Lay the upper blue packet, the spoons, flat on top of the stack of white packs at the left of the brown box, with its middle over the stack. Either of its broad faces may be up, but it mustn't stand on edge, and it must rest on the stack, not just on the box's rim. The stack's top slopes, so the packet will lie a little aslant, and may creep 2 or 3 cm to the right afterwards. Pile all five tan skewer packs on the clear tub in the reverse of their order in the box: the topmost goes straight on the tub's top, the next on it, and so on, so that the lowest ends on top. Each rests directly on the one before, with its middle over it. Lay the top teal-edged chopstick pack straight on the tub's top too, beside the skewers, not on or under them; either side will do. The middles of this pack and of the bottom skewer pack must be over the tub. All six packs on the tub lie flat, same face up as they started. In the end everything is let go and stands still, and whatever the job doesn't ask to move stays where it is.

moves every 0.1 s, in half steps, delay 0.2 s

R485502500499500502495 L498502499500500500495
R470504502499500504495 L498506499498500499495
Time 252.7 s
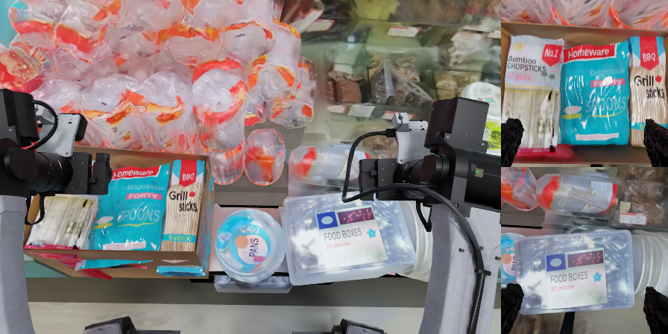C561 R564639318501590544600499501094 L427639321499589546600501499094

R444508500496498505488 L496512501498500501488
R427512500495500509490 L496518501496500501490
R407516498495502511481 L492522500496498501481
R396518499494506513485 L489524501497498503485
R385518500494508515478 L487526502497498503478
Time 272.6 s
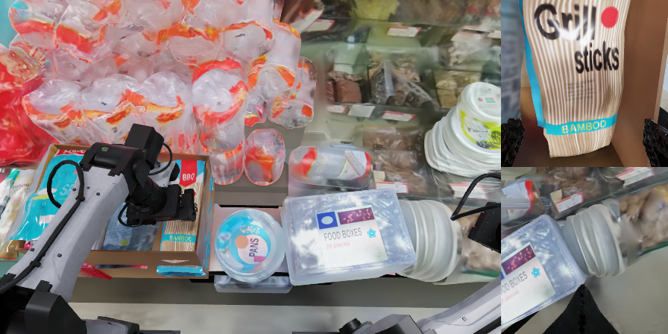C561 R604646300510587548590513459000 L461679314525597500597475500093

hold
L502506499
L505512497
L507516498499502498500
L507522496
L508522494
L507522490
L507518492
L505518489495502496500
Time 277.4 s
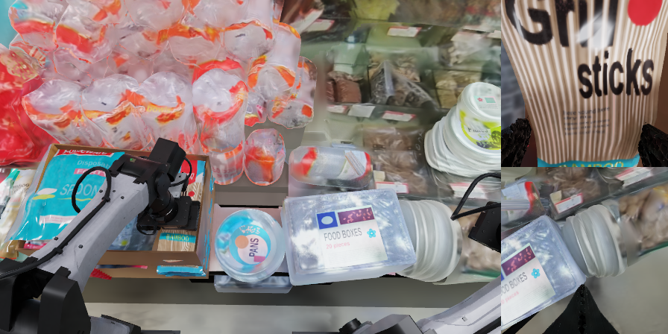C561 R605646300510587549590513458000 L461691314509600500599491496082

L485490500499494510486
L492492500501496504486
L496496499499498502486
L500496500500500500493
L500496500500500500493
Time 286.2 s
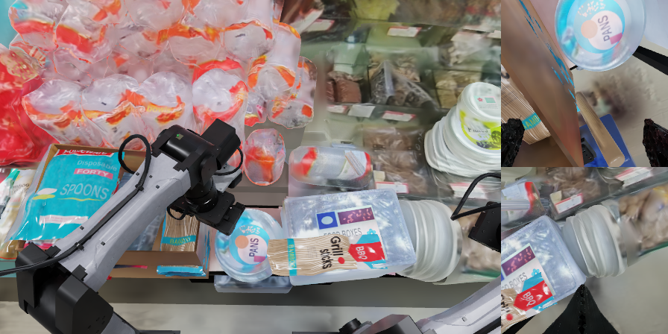C561 R605646300510587549590513458000 L481672310511599492589486457093

L427492514501450482500
L436498511503454482500
L456500508503464484500
L481508509506478487500
L500514508507486490500
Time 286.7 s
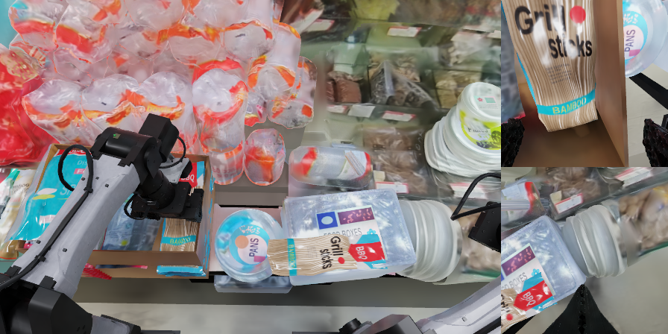C561 R605646300510587549590513458000 L464673313521598494597479489093

L505518506507492492500
L506512508509492492500
L505504512510492493500
L503502511510492493500
L504500509510492493500
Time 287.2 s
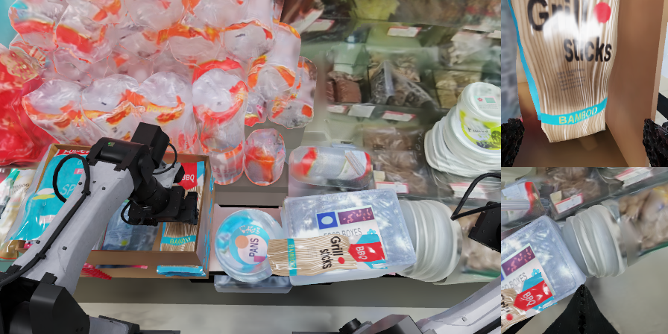C561 R605646300510587549590513458000 L462680312523597494597476495093

L504500509508492494500
L504500509508492494500
L504496509508492494500
L504494507508494494500
L502488507508494494500
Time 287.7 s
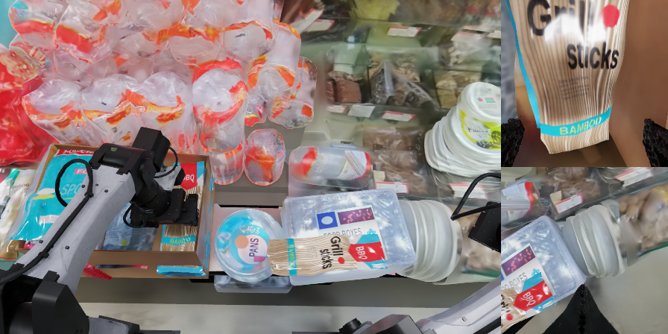C561 R605646300510587549590513458000 L462683313524597495597476496093

L502486507508494494500
L503484505506494493500
L503484505506494493500
L503486505506494493500
L503490503503496497500
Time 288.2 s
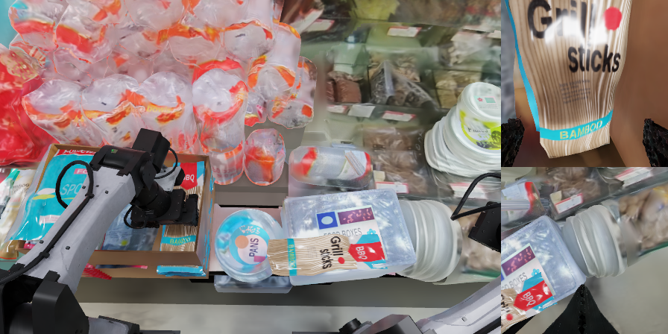C561 R605646300510587549590513458000 L462683313524597496597475497093

L502496501
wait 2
L499518502
L499534502501500502500
L498532499
L497532503
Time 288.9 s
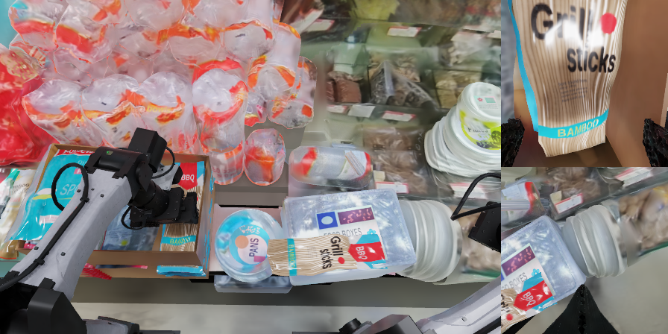C561 R605646300510587549590513458000 L462683313526596499596474499093

L496530507503502505500
L496534505500502506500
L496530505500502506500
L494528505500502506500
L493530504500502506500
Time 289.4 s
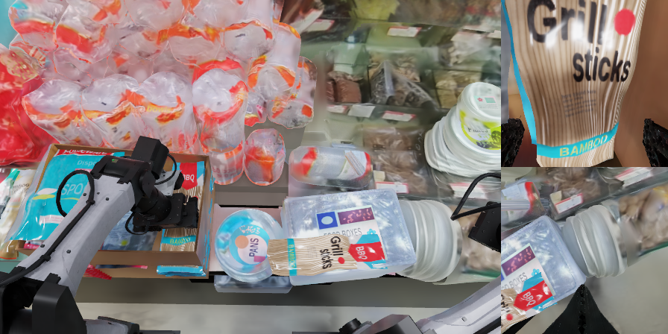C561 R605646300510587549590513458000 L462688313526596499596474499093

L493530502498502508500
L493528502498502508500
L493530502498502508500
L492530500496502507500
L492526500496502507500
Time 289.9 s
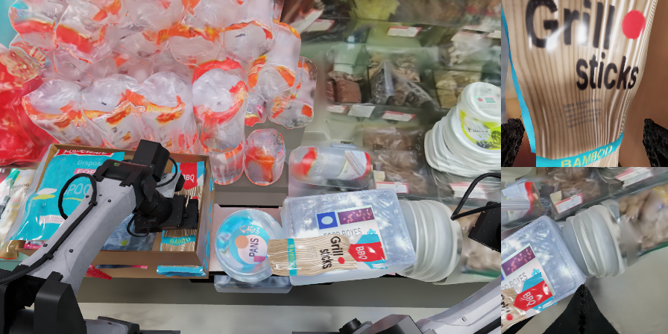C561 R605646300510587549590513458000 L462691313526596500596474499093

L494520500496502507500
L494518500496502507500
L494518500496502507500
L494518500496502507500
L494516500498502506500
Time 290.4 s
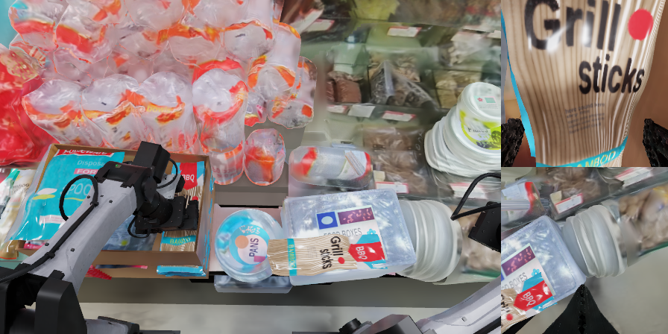C561 R605646300510587549590513458000 L462692313526597500597474499093

L494510498
L494504498
hold
hold
hold
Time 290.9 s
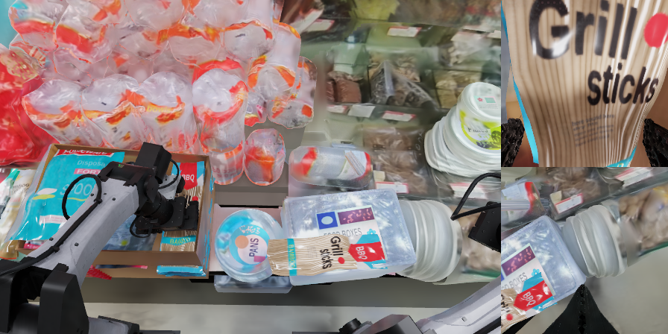C561 R605646300510587549590513458000 L462694314524597500597476499093

hold
hold
L494494500499504512495
L487490500499508525495
L480484503501510534490
L474478505501510540493
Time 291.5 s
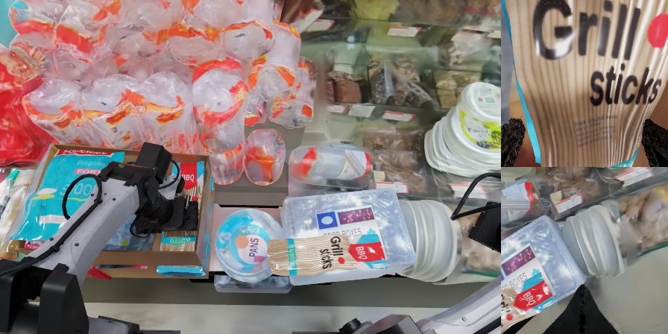C561 R605646300510587549590513458000 L461694314522598500598478498090

L474480503499504531500
L479486500498500520500
L484490499499498512500
L490490499498496508500
L492490500498496506493
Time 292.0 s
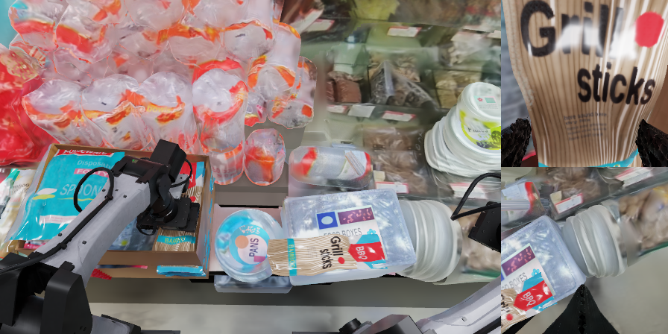C561 R605646300510587549590513458000 L459693314506600500599494491082

L492490500498496506493
L496490501499498504486
L498494501499498502486
L500496500500498500486
L502498501501500498493
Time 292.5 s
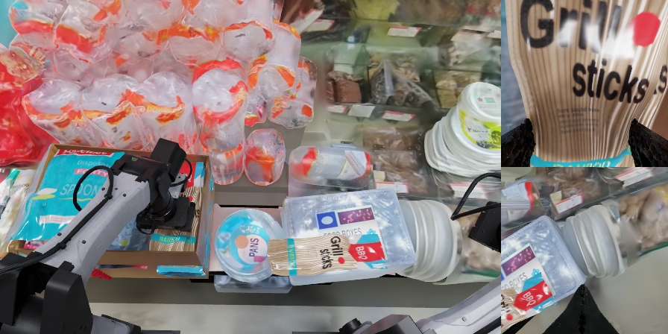C561 R605646300510587549590513458000 L458692314503600499600497492071

L502498501501500498493
L502472501501500498493
L502448501
L501414502
L499394498
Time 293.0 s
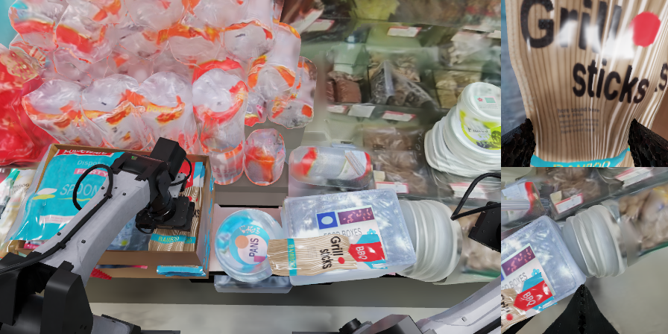C561 R605646300510587549590513458000 L458690314503600499600497493071

L515394486498510499490
L533402474496522501490
L556442464491536502490
L571476464489546503490
L576502468491550504490
